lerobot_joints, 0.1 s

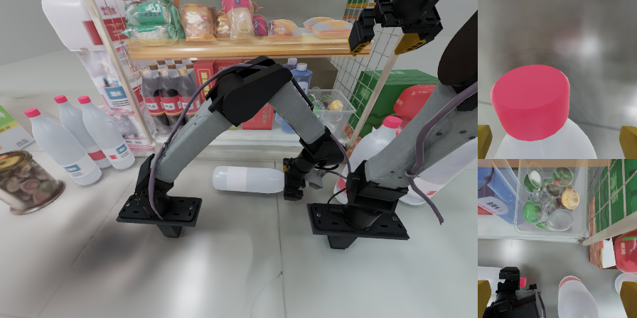R joints -12 76 99 -83 -6 -11, 275 -290 450, 51 1 -86, 2 -100 0, 94. L joints -71 141 93 -48 -17 20, 185 -123 47, 26 18 -95, -97 5 -25, 89. Camera -246 1 549, 74 9 -67, 8 -100 -4
{"right_j1.pos": -12.0, "right_j2.pos": 75.9, "right_j3.pos": 98.7, "right_j4.pos": -83.0, "right_j5.pos": -6.2, "right_j6.pos": -11.3, "right_grip.pos": 100, "left_j1.pos": -70.7, "left_j2.pos": 140.7, "left_j3.pos": 93.4, "left_j4.pos": -47.9, "left_j5.pos": -17.2, "left_j6.pos": 20.1, "left_grip.pos": 95}

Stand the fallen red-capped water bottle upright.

{"right_j1.pos": -12.0, "right_j2.pos": 75.9, "right_j3.pos": 98.7, "right_j4.pos": -83.0, "right_j5.pos": -6.2, "right_j6.pos": -11.3, "right_grip.pos": 100, "left_j1.pos": -69.9, "left_j2.pos": 140.8, "left_j3.pos": 93.8, "left_j4.pos": -48.2, "left_j5.pos": -17.3, "left_j6.pos": 20.2, "left_grip.pos": 95}
